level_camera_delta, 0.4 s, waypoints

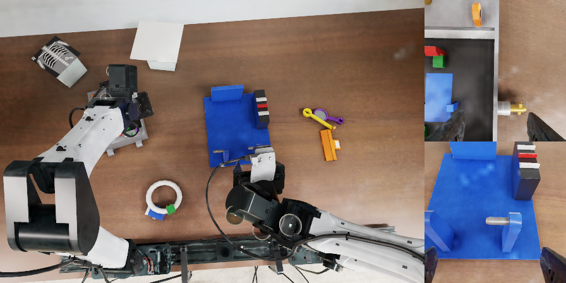R 98 677 167, -8 58 81, 100 0 10, 76. L -232 714 342, -14 88 45, 95 0 31, 46. Camera 791, -1 95 31, 100 1 0

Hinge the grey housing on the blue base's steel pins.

R500500500500500500499 L491546524500500500499
